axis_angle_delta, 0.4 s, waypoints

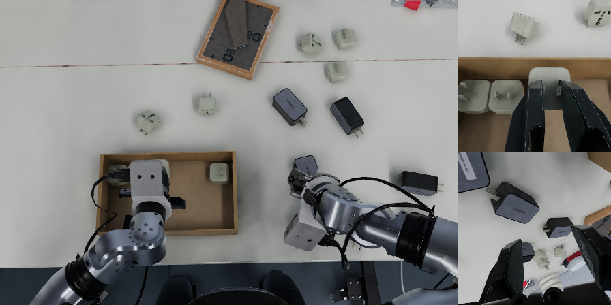R 268 -125 117, 51 10 -85, 29 92 27, 47. L 301 133 71, 82 0 -57, -1 -100 0, 14. Camera 54 11 917, 31 -1 -95, -2 -100 0

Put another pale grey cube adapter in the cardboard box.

right position: 0.0 0.0 -0.1; rotation: -0.26 -0.57 0.78 0.4; gripper: 4.6
left position: -0.1 0.4 -0.2; rotation: 0.43 0.36 0.83 1.0; gripper: 0.0
